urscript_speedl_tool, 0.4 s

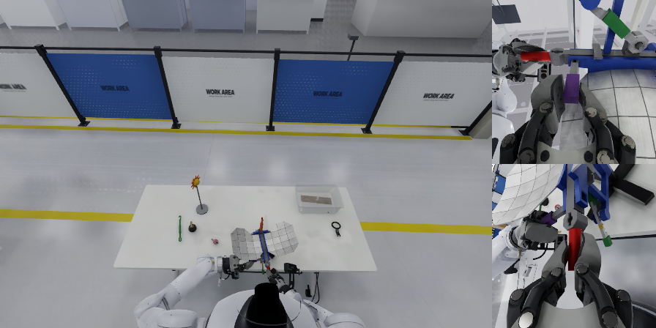R 120 1169 409, -49 33 80, 70 71 13, 17. L 36 1169 464, 99 -2 10, -10 -2 99, 18. Camera 1323, 0 71 70, 100 0 0

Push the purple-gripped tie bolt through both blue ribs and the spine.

speedl(in_tool([0.000, 0.000, 0.000, 0.00, 0.00, 0.00]), a=5) # right
rq_move(243) # right
speedl(in_tool([0.000, 0.000, 0.022, 0.01, 0.00, 0.00]), a=5) # left
rq_move(255) # left
